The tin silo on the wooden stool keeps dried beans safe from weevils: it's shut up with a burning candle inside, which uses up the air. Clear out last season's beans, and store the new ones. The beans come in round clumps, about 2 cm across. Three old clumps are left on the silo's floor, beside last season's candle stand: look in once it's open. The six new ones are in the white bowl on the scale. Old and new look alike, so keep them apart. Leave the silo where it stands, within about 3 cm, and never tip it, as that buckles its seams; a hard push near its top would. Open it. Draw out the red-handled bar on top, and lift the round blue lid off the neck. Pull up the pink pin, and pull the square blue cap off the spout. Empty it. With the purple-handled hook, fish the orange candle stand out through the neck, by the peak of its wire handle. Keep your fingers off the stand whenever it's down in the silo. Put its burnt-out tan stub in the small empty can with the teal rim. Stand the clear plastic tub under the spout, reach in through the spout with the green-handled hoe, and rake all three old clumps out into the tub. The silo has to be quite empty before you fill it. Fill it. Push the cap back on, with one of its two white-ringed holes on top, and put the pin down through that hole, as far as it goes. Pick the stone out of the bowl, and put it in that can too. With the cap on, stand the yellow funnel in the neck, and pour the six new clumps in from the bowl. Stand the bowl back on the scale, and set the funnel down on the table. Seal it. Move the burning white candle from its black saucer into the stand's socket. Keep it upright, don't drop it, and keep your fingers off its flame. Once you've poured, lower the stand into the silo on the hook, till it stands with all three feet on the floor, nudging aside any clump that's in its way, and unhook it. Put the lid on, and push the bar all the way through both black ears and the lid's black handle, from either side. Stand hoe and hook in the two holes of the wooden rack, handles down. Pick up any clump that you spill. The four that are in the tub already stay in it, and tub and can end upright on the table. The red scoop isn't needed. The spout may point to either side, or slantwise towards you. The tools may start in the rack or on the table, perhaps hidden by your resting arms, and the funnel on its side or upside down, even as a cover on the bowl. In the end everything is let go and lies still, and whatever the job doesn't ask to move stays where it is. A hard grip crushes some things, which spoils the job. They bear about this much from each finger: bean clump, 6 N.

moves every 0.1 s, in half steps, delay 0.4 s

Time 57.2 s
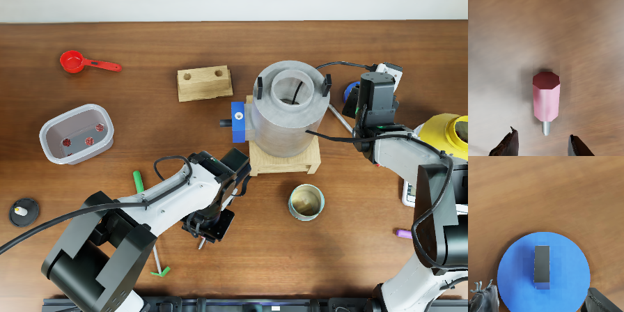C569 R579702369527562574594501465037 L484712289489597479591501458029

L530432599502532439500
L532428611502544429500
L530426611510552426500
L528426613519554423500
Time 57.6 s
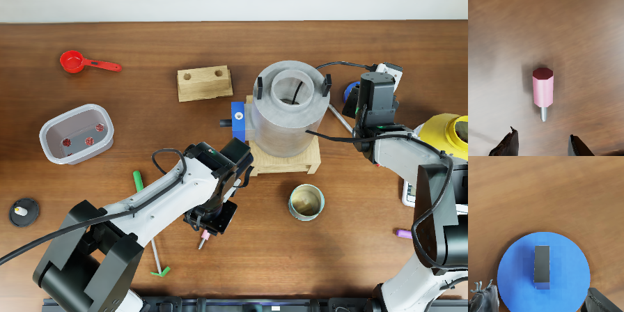C569 R579702369527562574594501465037 L486706294495598481590496456029

L523426610530556425540
L521428610538554426540
L519438604545554429537
L516444601549552433520
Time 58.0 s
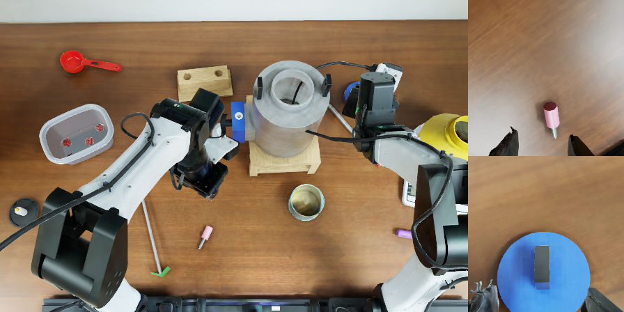C569 R579702369527562574594501465037 L487696311523596481576470442029

L517454593556550436510
L519458590562548437500
L523468578566546440500
L526476571567546442500
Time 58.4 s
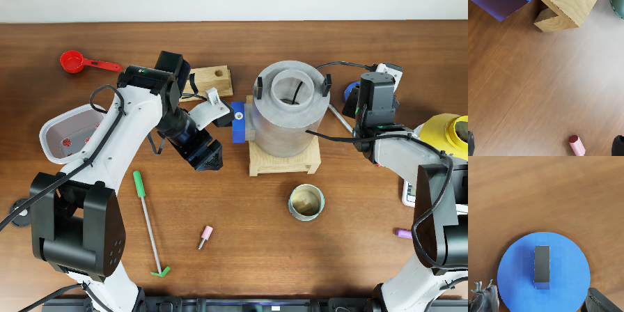C569 R579702369527562574594501465037 L488689327548587488550462423087

L527488549562542449500
L526500529552538454500
L518500510534526467500
L508494503519516477500
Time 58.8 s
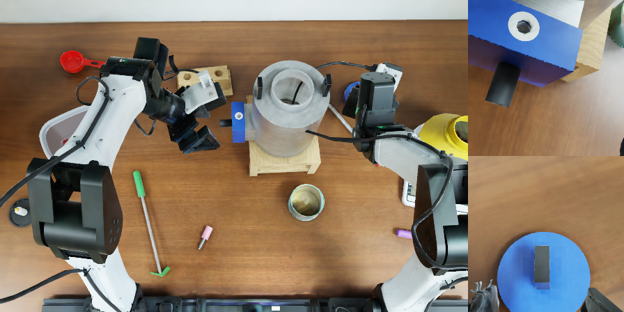C569 R579702369527562574594501465037 L490687341568574500524479405088

L503488504512508482500
L499490506508504487500
L497492505505502489500
L495492507505502489500
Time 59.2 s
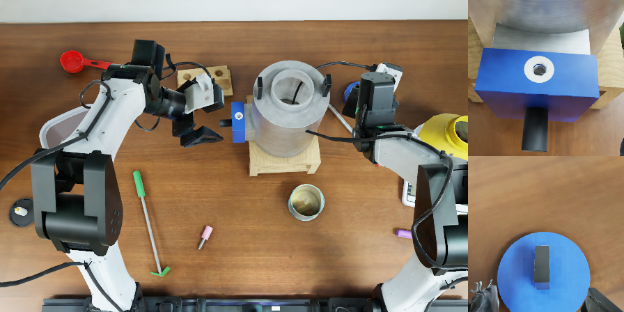C569 R579702369527562574594501465037 L494689344578563503507495400088

L495492507505502489500
L495492507505502489500
L495492507505502489500
L495494507503500490500
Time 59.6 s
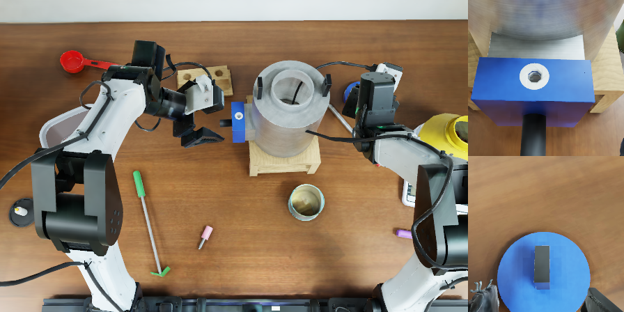C569 R579702369527562574594501465037 L494688344579562503506497400088

L495494507503500490500
L495494507503500490500
L495494507503500490500
L495494507503500490500
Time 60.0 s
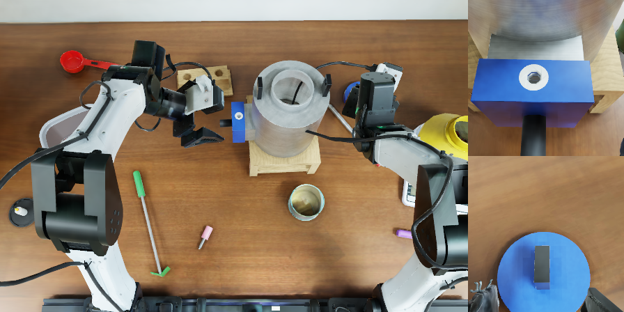C569 R579702369527562574594501465037 L494688344579561502505497400088

L495494507503500492500
L497496505503500494500
L498496502
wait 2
L504502501
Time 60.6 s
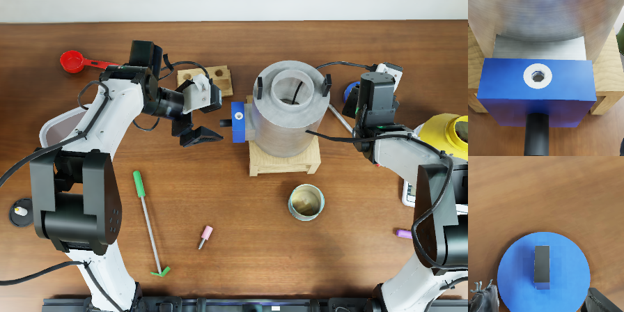C569 R579702369527562574594501465037 L494688344580559503506497400088

L508504503
L512508502
L518510499
L520512497
L520512495
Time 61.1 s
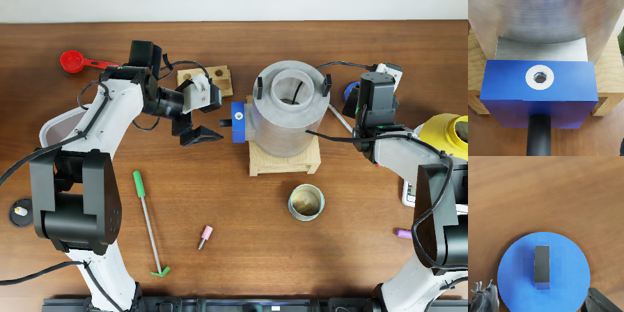C569 R579702369527562574594501465037 L494688345581559504506499400088

L523512495496502499500
L527512494494502499500
L527512494494502499500
L527514494
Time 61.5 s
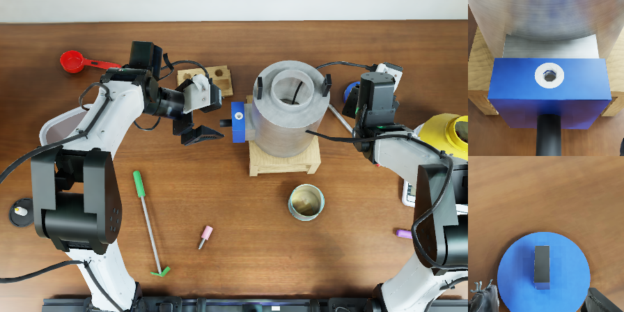C569 R579702369527562574594501465037 L494689346581558506506501400088

L527514494
L525512492
L525512492
L523512495
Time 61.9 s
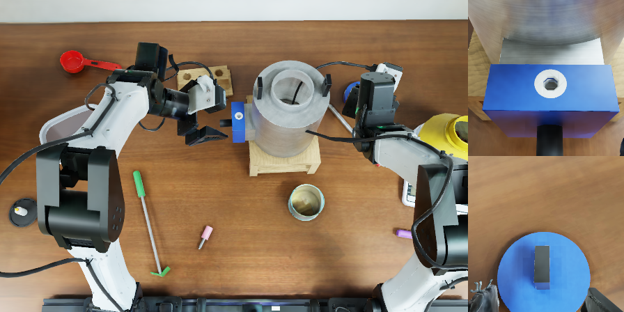C569 R579702369527562574594501465037 L497691346581558505506501400088

L525514494
L525516494
L525516494
L523516495
